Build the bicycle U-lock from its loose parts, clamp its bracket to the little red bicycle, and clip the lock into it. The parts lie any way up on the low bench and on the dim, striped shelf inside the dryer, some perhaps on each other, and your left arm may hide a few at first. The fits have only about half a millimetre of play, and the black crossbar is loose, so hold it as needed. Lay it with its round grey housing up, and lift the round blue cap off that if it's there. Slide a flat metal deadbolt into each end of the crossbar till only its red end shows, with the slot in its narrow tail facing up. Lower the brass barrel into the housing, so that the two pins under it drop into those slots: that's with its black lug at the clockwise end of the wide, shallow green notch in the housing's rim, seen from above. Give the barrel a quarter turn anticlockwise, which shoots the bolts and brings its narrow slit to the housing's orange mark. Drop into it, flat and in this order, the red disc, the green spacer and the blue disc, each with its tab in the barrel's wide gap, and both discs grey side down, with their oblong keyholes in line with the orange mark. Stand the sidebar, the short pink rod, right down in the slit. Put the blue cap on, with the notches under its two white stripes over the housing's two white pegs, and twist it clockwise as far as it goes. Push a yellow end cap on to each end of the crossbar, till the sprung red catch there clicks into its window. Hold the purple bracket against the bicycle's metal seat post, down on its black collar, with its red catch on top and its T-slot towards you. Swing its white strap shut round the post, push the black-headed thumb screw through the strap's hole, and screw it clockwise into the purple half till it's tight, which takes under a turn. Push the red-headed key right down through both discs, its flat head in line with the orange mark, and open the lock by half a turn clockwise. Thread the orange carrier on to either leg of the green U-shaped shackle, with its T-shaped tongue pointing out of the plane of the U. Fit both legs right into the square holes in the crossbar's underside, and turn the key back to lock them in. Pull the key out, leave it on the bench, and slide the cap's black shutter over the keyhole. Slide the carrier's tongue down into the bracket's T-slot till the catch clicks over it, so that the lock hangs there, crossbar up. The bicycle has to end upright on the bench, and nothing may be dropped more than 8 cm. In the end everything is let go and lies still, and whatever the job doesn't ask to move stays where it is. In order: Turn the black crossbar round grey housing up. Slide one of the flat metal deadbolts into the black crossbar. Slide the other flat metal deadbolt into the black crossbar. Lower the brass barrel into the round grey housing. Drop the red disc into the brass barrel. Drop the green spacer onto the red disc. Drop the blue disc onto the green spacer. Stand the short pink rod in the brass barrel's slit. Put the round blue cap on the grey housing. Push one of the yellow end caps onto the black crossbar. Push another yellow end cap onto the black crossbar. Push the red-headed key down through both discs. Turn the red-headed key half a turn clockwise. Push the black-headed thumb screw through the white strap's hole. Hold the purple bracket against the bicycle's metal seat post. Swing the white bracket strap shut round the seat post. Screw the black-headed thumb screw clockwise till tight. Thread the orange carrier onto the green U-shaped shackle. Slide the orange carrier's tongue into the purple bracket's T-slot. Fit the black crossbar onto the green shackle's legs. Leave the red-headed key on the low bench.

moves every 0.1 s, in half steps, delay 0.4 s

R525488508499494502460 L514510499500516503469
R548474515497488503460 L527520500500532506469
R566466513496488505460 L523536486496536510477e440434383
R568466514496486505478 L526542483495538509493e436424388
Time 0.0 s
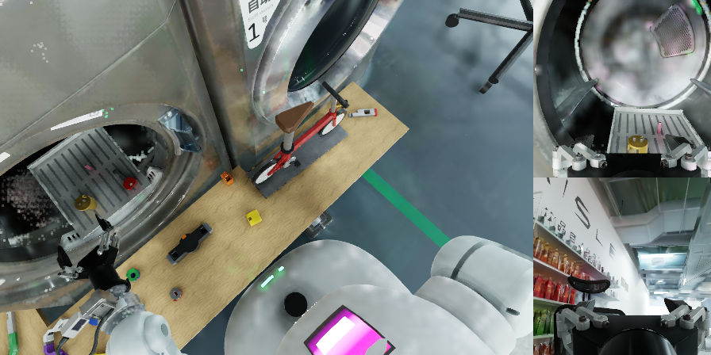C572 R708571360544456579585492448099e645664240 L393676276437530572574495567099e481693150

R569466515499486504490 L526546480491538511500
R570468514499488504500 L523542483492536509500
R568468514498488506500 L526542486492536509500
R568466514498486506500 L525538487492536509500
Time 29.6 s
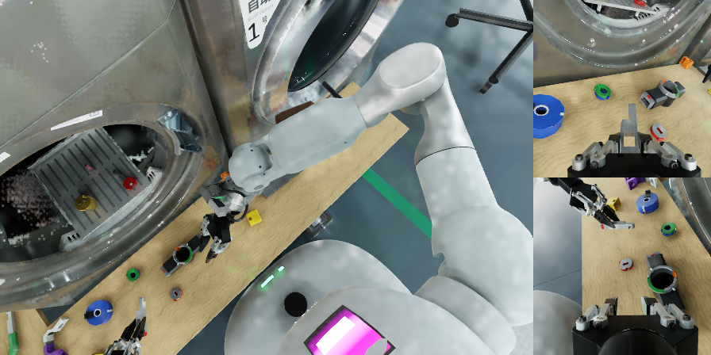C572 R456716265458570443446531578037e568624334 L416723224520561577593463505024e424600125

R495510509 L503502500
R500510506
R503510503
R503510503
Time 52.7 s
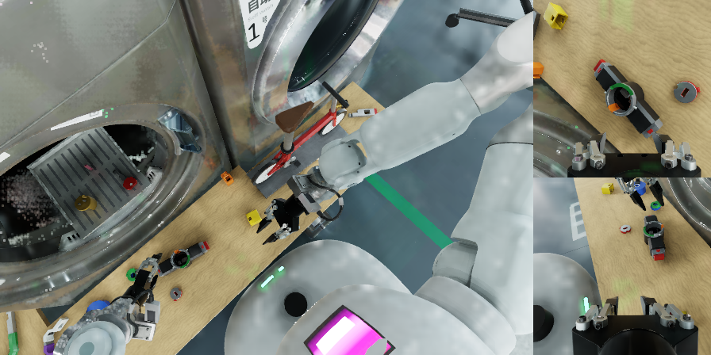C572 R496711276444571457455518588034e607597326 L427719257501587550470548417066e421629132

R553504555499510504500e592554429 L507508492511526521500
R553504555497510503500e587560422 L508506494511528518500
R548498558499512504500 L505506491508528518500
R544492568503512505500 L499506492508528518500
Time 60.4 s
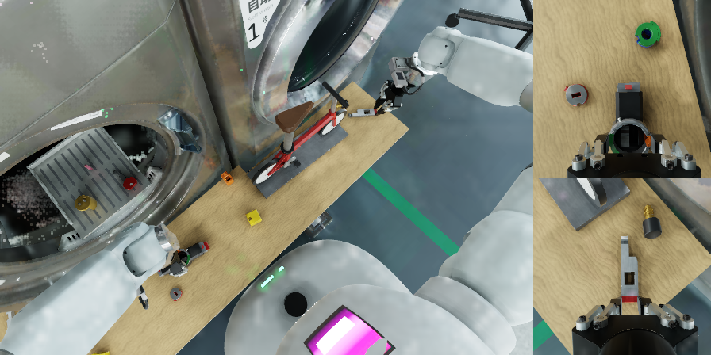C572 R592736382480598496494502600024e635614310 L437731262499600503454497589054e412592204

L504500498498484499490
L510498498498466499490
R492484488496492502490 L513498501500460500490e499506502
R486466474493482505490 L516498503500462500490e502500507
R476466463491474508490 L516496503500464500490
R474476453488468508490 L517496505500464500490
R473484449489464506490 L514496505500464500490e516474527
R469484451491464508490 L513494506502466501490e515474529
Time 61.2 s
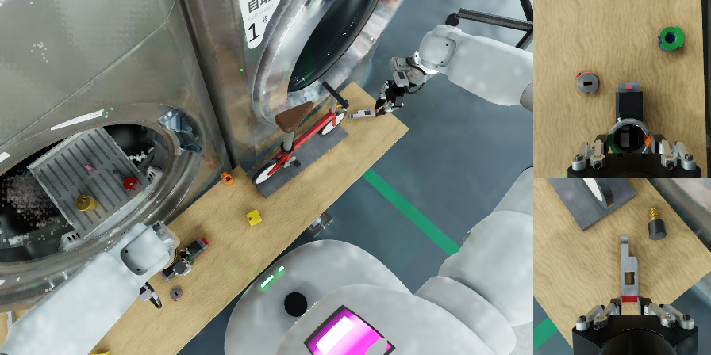C572 R591734380480598493490505599024e635614310 L439731262499600502434498575054e411593203

R465488446492464509490 L512494508502466501490
R464492444495462509490 L513496509502464501490
R463496439496462510490 L516496509500462500490e510490519
R463498439499464510490 L519498503498462499490e517476529
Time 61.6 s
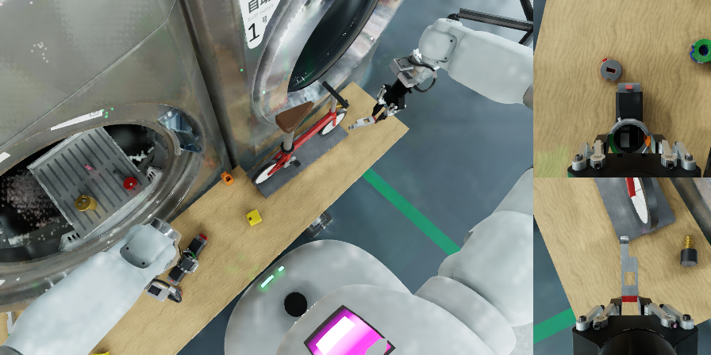C572 R587730372478596482470511595024e636614309 L441731261499600501417499555054e412592205

R466498436501464508490 L512494508500466503490
R465498434501464508490 L512496508502466501490
R462498437499468507490 L515496508503464500490e520474528
R458500439499472507490 L516496509502464501490e523470534
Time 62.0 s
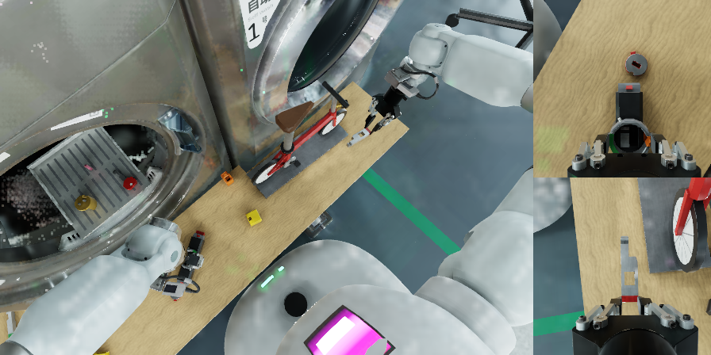C572 R579728359478593471442511581024e636613309 L445731261498600500403498526054e413591208

R500500500500500500490 L500500500500500500490
R500500500500500500490 L500500500500500500490
R497502497 L498500499500486500490
R488500489
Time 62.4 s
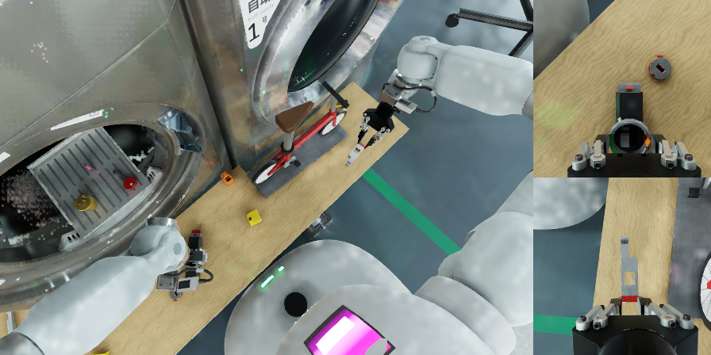C572 R572728347481592467424507565024e637613308 L447731262498600500400498499054e415589211

hold
Le494510492
L502484501
L502470501e514462505
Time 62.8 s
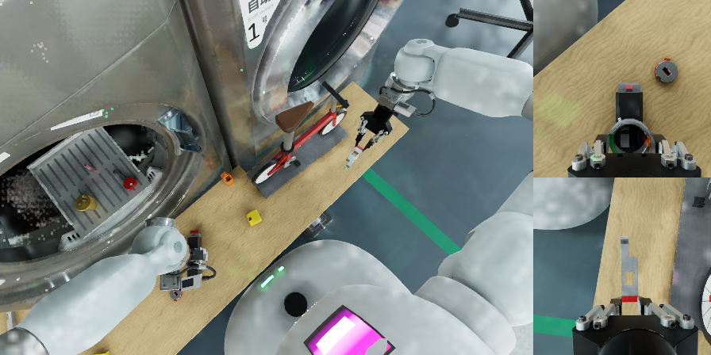C572 R571728346481592466423507563024e637613308 L447731261498600500400498495054e416587213

L503468508502488501490e521454513
L501472517502478504490
L508482515502472501490
L511490512502468501490
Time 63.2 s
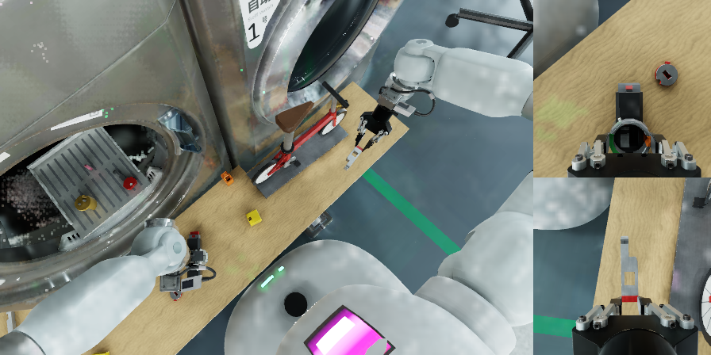C572 R571728346481592466423507563024e637613308 L447730260499600499400499494054e416587212

L514492512502466501490
L515494510502466501490
L516496509502466501490
L517496507503466500490
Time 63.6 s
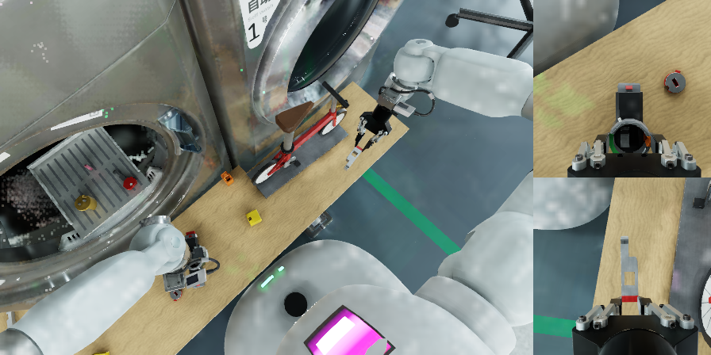C572 R571728346481592466422507563024e637613308 L448727261498600498403498475054e418582213

L517496507501466498490
L516496506500466500490
L513496509502464501490
L517496507501464498490
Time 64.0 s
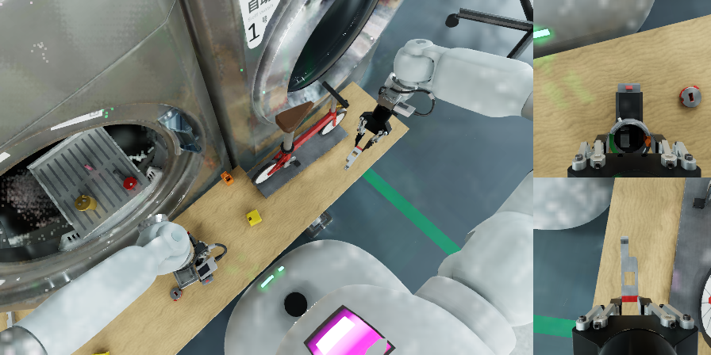C572 R571728346481592466422507563024e637613308 L451727261498600498414497450054e418583214

L519496506501466498490
L515498508500466500490
L516498506500466500490
L515496508501464498490
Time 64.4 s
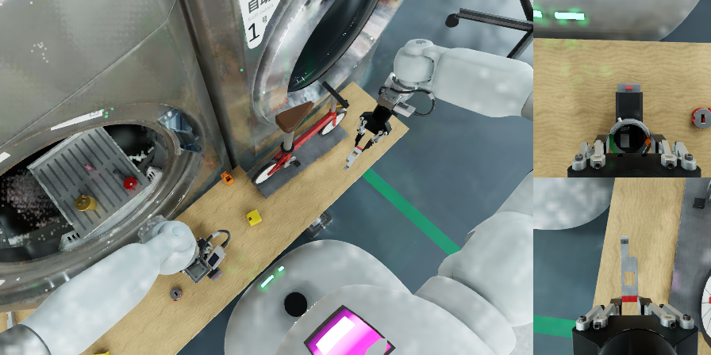C572 R571728346481592466422507563024e637613308 L453726262498600498431497428054e418584214

L516496506501464498490
L516496506501464498490
L517498505501464498490e488528489
L516498506500464500490e488528489
